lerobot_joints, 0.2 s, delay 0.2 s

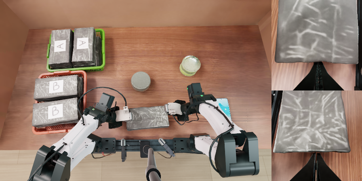R joints 5 75 31 -48 -36 -90, 155 -139 66, -7 58 -81, 100 7 -3, 0. L joints -24 65 22 -35 29 57, 129 106 54, -2 -54 -84, -99 -10 8, 0. Camera 15 26 913, 31 2 -95, 0 -100 -2
{"right_j1.pos": 4.8, "right_j2.pos": 74.8, "right_j3.pos": 31.0, "right_j4.pos": -47.8, "right_j5.pos": -36.0, "right_j6.pos": -90.2, "right_grip.pos": 0, "left_j1.pos": -23.6, "left_j2.pos": 64.6, "left_j3.pos": 21.9, "left_j4.pos": -35.2, "left_j5.pos": 29.2, "left_j6.pos": 57.2, "left_grip.pos": 0}

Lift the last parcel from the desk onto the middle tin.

{"right_j1.pos": 5.7, "right_j2.pos": 77.8, "right_j3.pos": 47.8, "right_j4.pos": -56.1, "right_j5.pos": -36.8, "right_j6.pos": -84.9, "right_grip.pos": 0, "left_j1.pos": -14.9, "left_j2.pos": 75.6, "left_j3.pos": 44.6, "left_j4.pos": -49.5, "left_j5.pos": 33.4, "left_j6.pos": 71.7, "left_grip.pos": 0}
